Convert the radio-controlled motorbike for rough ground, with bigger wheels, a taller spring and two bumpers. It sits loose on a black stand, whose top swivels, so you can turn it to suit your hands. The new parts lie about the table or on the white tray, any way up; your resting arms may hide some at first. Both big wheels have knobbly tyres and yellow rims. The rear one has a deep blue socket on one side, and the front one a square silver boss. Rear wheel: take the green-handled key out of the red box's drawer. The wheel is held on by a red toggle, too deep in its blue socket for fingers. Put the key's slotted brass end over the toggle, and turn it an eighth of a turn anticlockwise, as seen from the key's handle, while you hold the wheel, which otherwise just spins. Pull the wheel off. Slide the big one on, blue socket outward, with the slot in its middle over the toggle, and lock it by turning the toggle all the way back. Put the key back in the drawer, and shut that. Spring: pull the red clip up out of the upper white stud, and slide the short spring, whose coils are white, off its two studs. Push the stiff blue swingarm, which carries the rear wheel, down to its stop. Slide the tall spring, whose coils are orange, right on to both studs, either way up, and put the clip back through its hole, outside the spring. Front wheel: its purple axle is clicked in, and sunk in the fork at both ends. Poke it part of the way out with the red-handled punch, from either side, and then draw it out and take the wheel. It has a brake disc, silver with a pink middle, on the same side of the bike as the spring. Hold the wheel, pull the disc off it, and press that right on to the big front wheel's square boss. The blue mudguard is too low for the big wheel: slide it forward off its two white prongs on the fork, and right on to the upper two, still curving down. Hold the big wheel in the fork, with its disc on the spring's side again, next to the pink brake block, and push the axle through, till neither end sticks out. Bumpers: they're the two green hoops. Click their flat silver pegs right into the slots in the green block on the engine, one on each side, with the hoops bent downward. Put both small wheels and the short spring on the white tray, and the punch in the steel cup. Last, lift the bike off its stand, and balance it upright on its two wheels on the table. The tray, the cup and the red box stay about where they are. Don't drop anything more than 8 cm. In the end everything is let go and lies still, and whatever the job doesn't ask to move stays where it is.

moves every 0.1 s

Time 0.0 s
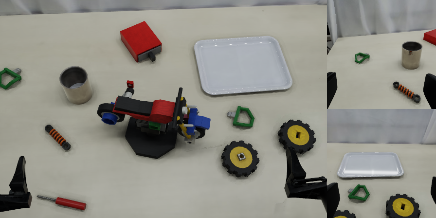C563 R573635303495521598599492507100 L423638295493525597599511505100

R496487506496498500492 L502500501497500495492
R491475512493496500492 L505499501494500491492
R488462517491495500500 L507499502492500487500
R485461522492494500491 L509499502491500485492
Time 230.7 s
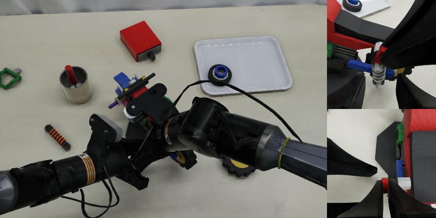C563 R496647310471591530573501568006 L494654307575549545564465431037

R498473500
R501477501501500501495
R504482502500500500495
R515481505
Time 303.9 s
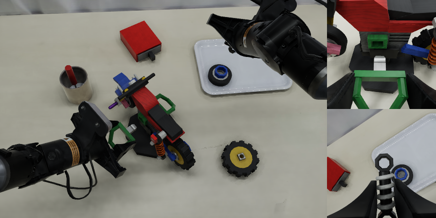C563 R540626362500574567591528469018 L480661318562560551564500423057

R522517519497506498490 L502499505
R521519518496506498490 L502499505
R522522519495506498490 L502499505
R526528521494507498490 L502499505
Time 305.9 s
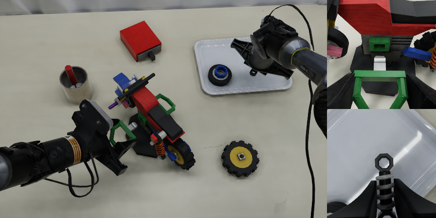C563 R566671375523591536582502443018 L480661319561560552565500424057

R505524503497501499490
R505517504
R503513506
R503511506
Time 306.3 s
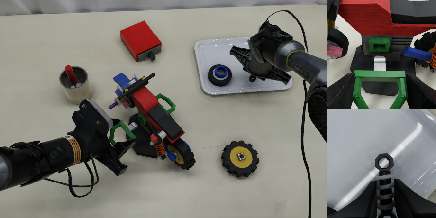C563 R567677374524592532582499442018 L480661319561560552565500424057

R502511507
R502512506
R502513505
R502514504
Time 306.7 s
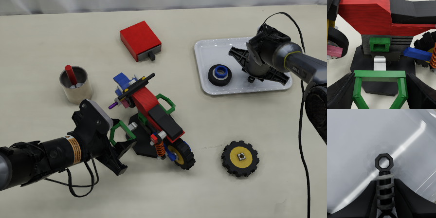C563 R567679376524591533582500442018 L480661319561560552565500424057

R502513503
R502511502
R502508501
R502507501
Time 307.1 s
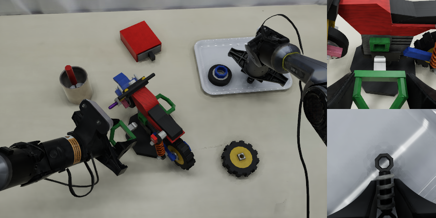C563 R567680376524591533582500442018 L480661320561560552565500424057

R502507501
R502507501
R502507501
R502507501
R502505500
R502503500
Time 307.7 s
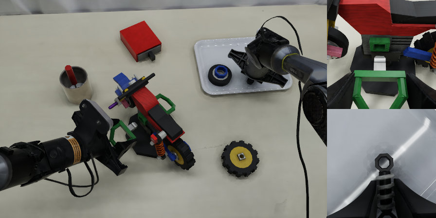C563 R567682376524591534582500442018 L480661320561560552565500424057

hold
hold
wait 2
R500500500500500500521 L504500503
R500500500499501500521 L507499505
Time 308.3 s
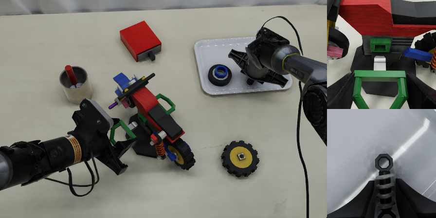C563 R567682376524591534582500442029 L481661320561560552565500424057

R500500500499501500516 L509499507
L510500507
R499488499 L511500507
R498479498 L510500506
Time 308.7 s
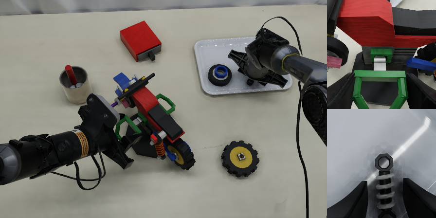C563 R567682376524591533581500442038 L484661323561560552565500424057

R497478498 L508500504
R496476498 L506500504
R495477498 L505500503
R495478498 L505500503
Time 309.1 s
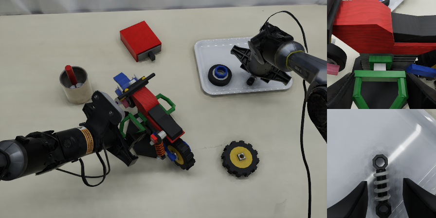C563 R568677375524591533580500441038 L485661324561560552565500424057

R495480499 L504500503
R495482500 L504500502
R495485500 L503500502
R495489500 L504501503
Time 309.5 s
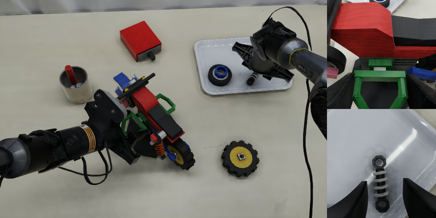C563 R568674375525591533580500440038 L486661325561560552565500424057

R495491500 L506501504
R495492501 L507501504
R495492501 L504501503
R495492501 L504501502
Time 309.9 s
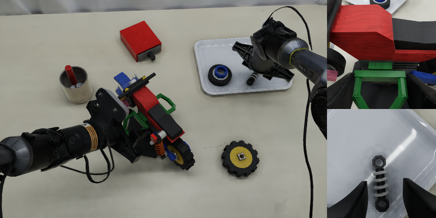C563 R568673375525591532580500440038 L487661326561560552565500424057

R495492501 L504501502
R495492501 L504501502
R496493501 L504501502
R497496500 L504501502
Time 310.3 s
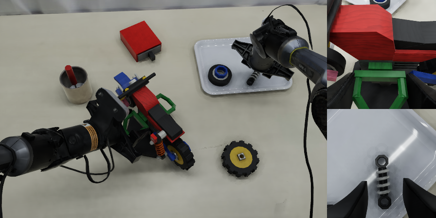C563 R567672375524591533581500441038 L487661326561560552565500424057

R499498500 L504501502
L504501502
L504501502
L504501502
L504501502
L504501502
L504501502
R486496496502497504495 L502500501501500498490
R472491492504495507495 L501500500502500497490
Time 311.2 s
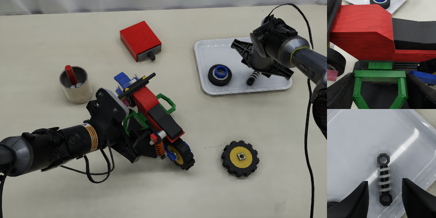C563 R565670374522591534581502442034 L487661326561559552565500424057

R461489488504494509500 L501499499503501496490
R467493492504495508500 L501498499503501496490
R467494491503495508494 L501498499502501497515
R466493488504494509494 L501499498501500498515
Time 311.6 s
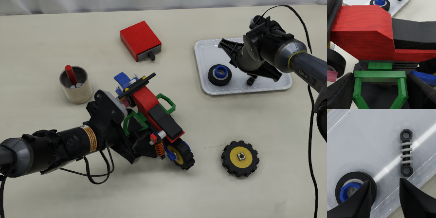C563 R554666371512592538584511447029 L487661326563556554565500424065

R462491485504494510500 L501499498500500498513
R470493489504495508500 L501500498
R469493488504495508494 L501500497
R468492485504494509494 L501501497
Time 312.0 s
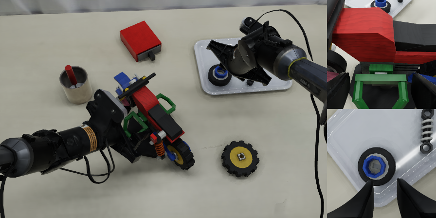C563 R543662366501591542585521452023 L487661327563556554565500424071

R464490481504494510500 L500501497
R471492486504495508500 L500500497
R471492485504496509494 L494494492
R470490482504495510494 L487489487
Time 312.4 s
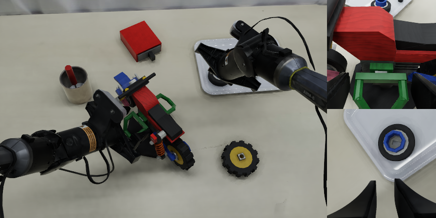C563 R534658360490589545585531457018 L486660326563556554566500424071

R466489478504495511500 L482484484
R473492483503496508500 L486487486501501500500
R474491482504496509494 L483487491502498502500
R473490479504496510494 L478485496504494503500
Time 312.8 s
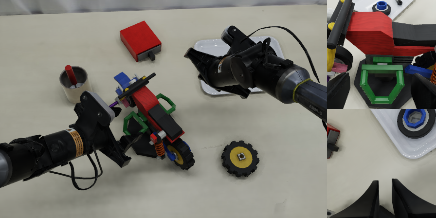C563 R525654354479586547583541462012 L482655323562555556566501425071

R470488475504495512500 L473482498505492503500
R475491481503496509500 L479487498503494503500
R477491479504497509500 L478488503503492504500
R477490476504497510500 L476487508503490505500
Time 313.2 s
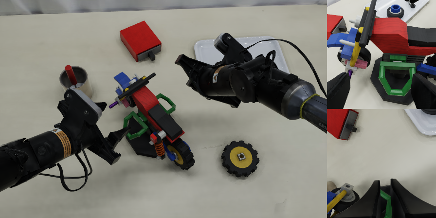C563 R516649346468581548580551468011 L475650324555554563572507431071

R474488471504497512500 L473485511504488506500
R480491479503498510500 L479487509503491504500
R482491477503498510489 L479485509503490504500
R482490473503498511489 L476482510502489504500
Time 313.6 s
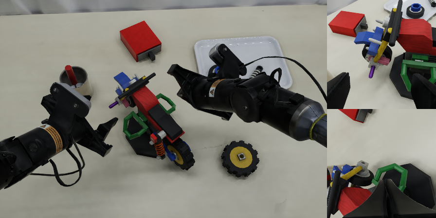C563 R510645337457576549574560471000 L467647327544556570579513440071

R480488467503497513500 L472480511502487505500
R484491476503498510500 L479485508502490504500
R488493474503499510500 L479485505500490504500
R489493470503499511500 L476483503499489504500
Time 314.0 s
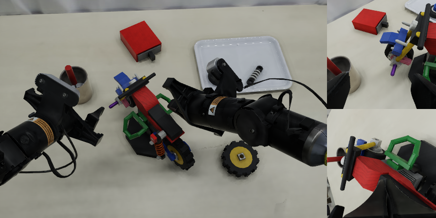C563 R504641327447569549567570475000 L460642329532558575585517451071

R489492463502499513500 L472479503498486504500
R492494473501500511500 L479484502499490503500
R497498473501502510500 L480484497496491502500
R501502468500502511500 L479483493494490501500
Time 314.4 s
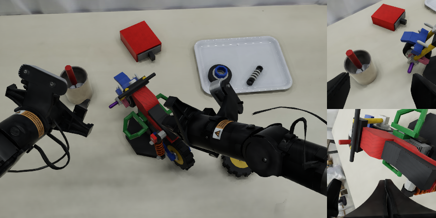C563 R502638315438562548558578476000 L452637330520561577590519461071

R502504461500502512500 L477480490492489501500
R503504473499503510500 L483485491494492500500
R508512478498505507500 L487486486493494500500
R513520478497506504500 L490485481492495499500
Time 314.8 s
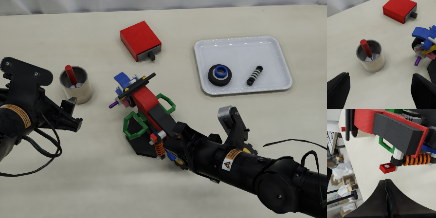C563 R503640304433556548550582473000 L447632326513568572594515469071

R517527475496507503500 L490482477489495498500
R515522483498505501500 L493486482492497498500
R515526491498505497500 L497486477491499498500
R515532494498504493500 L501485472490501497500
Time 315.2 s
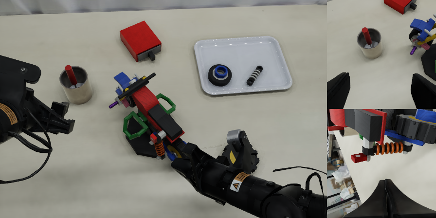C563 R507647298434558548548581467000 L446628320513575565595509471071

R517541493496505490500 L503482466488502496500
R515536495496504491500 L503486474491502496500
R511534499497503490500 L501492484495501498500
R507532503498503491500 L499497493
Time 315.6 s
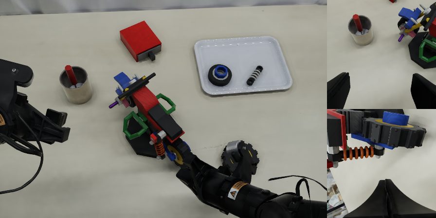C563 R510658296441566547554575462000 L447624313517580557595502469071

R506531504498503491500 L499498497
R505522503499502494500 L499497498
R501517505501501496500 L499497498
R498514507 L498497498
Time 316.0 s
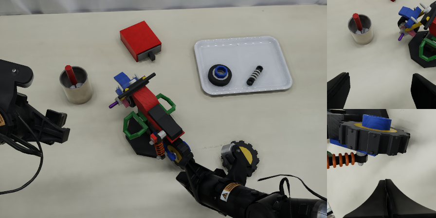C563 R510664296446571546558571460000 L447624313517581557595502469071

R497513508 L498497498
R496510508 L498497498
R495508508 L498497498
R496507509 L498497498
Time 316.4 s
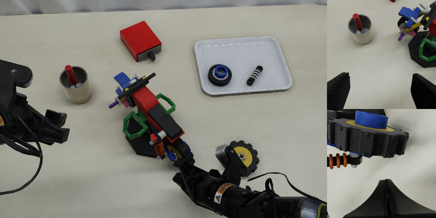C563 R509667297446571545559570460000 L447624312517580557595502469071

R496507510 L499498499
R497507509 L499498499
R498505508 L499498499
R500503506 L499498499
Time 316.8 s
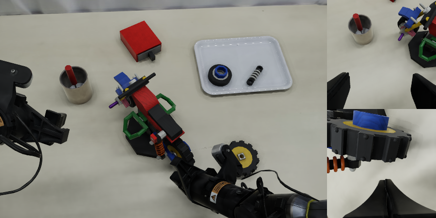C563 R508669298446571546559570460000 L447624312517580557595502469071

R500502505 L499498499
R501501505 L499498500
R501501505 L499498500
R501501505 L499498499
R501501505 L499498500
R501501505 L499498500
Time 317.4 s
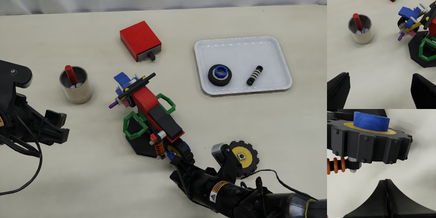C563 R508669299447571546559570460000 L447624312517580557595502469071

R501501504 L499498500
R500501502 L499498500
L499498500
L499498499
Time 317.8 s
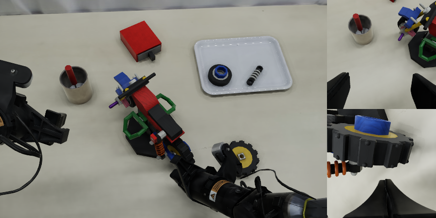C563 R508669299447570547559571461000 L447624312517580557595502469071

hold
hold
hold
hold
R508500506
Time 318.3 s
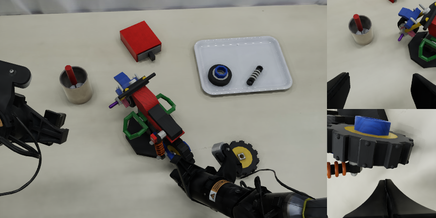C563 R508669300447570547558571461000 L447624312517580557595502469071

R516500512500501500500
R526501518499506500500
R534502520499509499500
R536502524499512499500
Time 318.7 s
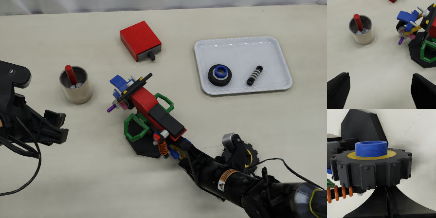C563 R514669307449569551555572457000 L447623312517580558595502469071

R537503528499514499500
R527503518498510499500
R524503521498510499500
R523503527498510499500
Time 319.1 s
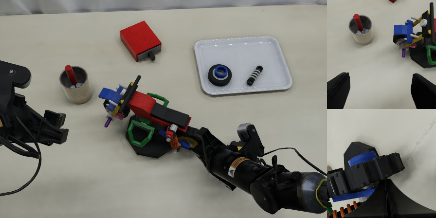C563 R522669316456570557550572451000 L447623312517580558595502469071

R518502522499508499500
R514501527499507500500
R513501533499507500500
R511500541499508500500
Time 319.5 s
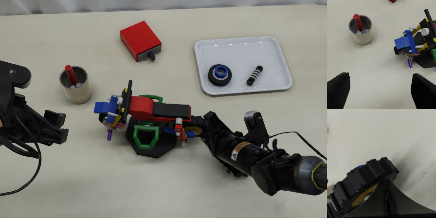C563 R526670326461570560545571446000 L447623312517580558595502469071

R507499544500507499500
R502499542500505499500
R499499537499503500500
R499499528
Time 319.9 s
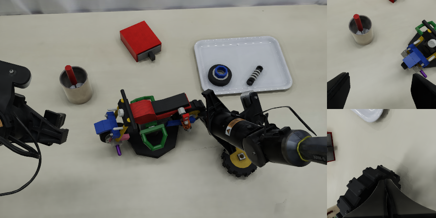C563 R525670339464570562542571444000 L447623312517580558595502469071

R498499522
R497499519
R497498517
R497497515
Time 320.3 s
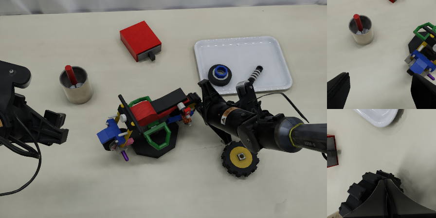C563 R523670344464571561542571443000 L447623312517580558595502469071

R498498512
R502498506
R505498500
R507498497
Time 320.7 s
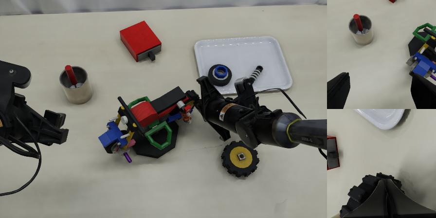C563 R523670346464571561542571443000 L447623312517580558595502469071

R507498494
R506498494
R505498495
R504498496
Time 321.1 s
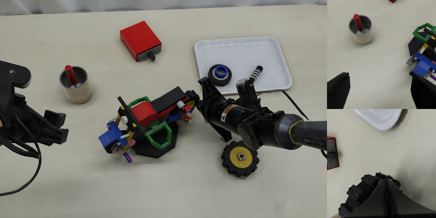C563 R524670345464571561542571443000 L447623312517580558595502469071

R504499497
R503499497
R503499497
R503499497
R503499497
R504499497
R503499497
R503499497
R503499497
R503499497
R504499497
R504499497 L507500498501508500495
R503499497 L514501496502516501495
R503499497 L519504494503522501491
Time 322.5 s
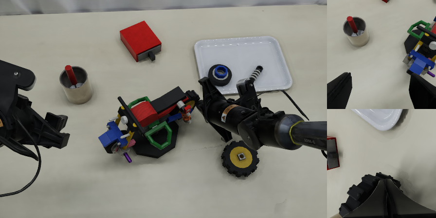C563 R524670345464570561542571443000 L449624311522580556591504459066

R503499497 L521508494503523501494
R503499497 L522514495502524501492
R503499497 L523518497501524501495
R503499497 L522527498498523500500
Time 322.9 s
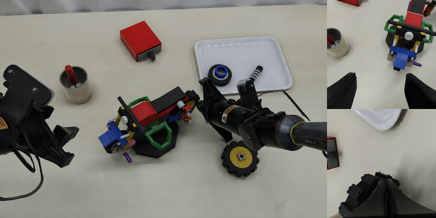C563 R524670345464570561542571443000 L456627309536579550577506436057

R502499499 L521535498496523500500
R502500500 L518538499495519500500
L515534500496514499500
L511529501497510499500
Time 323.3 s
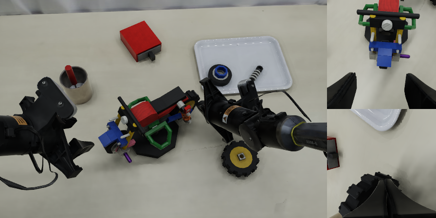C563 R524669345464570561542571443000 L462638308545581537561502421057

L508522501498506499500
L506518503498503499500
L505516504
L505514505
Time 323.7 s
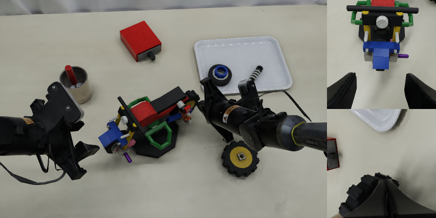C563 R525669345465570561542571443000 L464643308547582534557501418057

L505513504
L505513504
L505513503
L505513503
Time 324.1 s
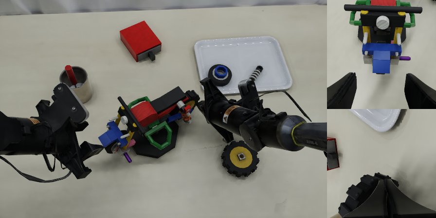C563 R525670345465571561542571443000 L466645309547581534557501418057

L504511502
L502508501
L501506500
L501506500
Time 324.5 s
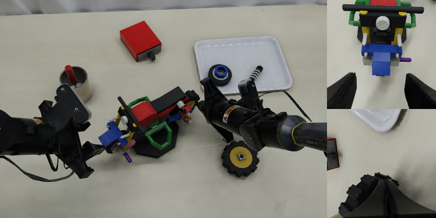C563 R525669345465571561542571443000 L466646310547581534557501418057

L501506500
L501506500
L500506500
L500506500
L500504500
L500503500
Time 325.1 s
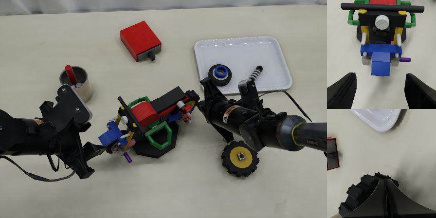C563 R525669345465571561542571443000 L466647310547581534557501418057

L500503500
L500503500
L500503500
L500503500
L500503500
L500502500
hold
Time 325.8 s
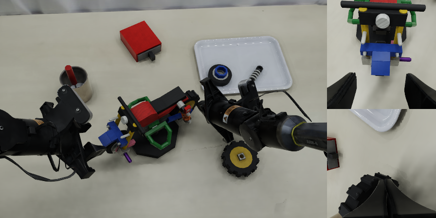C563 R525669345465571561542571443000 L466648310547582533558500418057

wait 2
L504507503
L507512505500501500500
L507512505
L507510505
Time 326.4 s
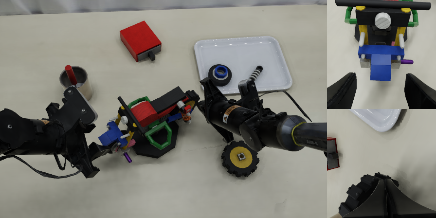C563 R525669345465571561542571443000 L468651311547582533557500418057

L507509504
L506508504500501499500
L505507503
L504506503
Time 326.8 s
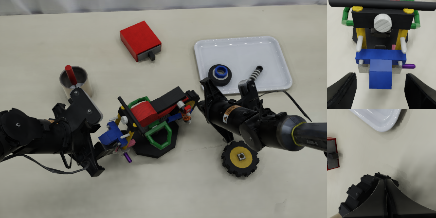C563 R525669345465571561542571443000 L470654312548581532557499418057

L504506503
L505507503
L504505502
L502503501500500500460
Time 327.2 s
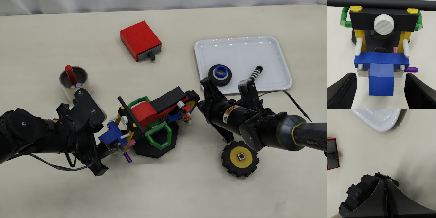C563 R525669345465571561542571443000 L471656313548581532557499418049

L501501500500500500460
L500500499500500500460
L500500499500500500475
L500500499500500500475
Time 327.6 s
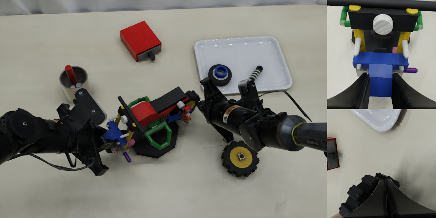C563 R525669345465571561542571443000 L471656314548581532557499418026

L500500499500500500475
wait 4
L495496496
L489493494
L486492492
L485491491
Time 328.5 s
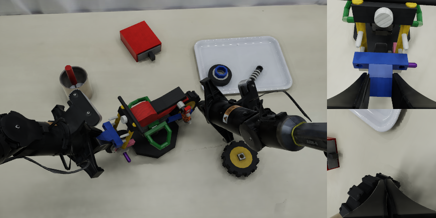C563 R525669345465571561542571443000 L469655312548581533557500418026

L485491491
L485491491
L488487492
L492483493500501501490
